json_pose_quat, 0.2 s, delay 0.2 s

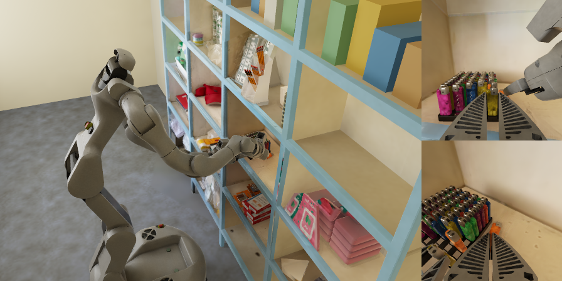R 711 -32 30, 59 48 -64, 63 -78 -1, 2. L 626 4 58, 98 14 -15, 14 -99 1, 22. Base. Camera -183 -1477 1269, 30 77 -56, 93 -37 0
{"right": {"position": [0.711, -0.032, 0.030], "rotation": [0.142, -0.856, -0.300, -0.397], "gripper": 0.002}, "left": {"position": [0.626, 0.004, 0.058], "rotation": [0.042, -0.757, -0.057, -0.649], "gripper": 0.022}, "base": [0.000, 0.000, 0.000]}

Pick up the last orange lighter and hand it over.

{"right": {"position": [0.711, -0.032, 0.028], "gripper": 0.004}, "left": {"position": [0.625, 0.004, 0.055], "rotation": [0.043, -0.760, -0.053, -0.647], "gripper": 0.011}}
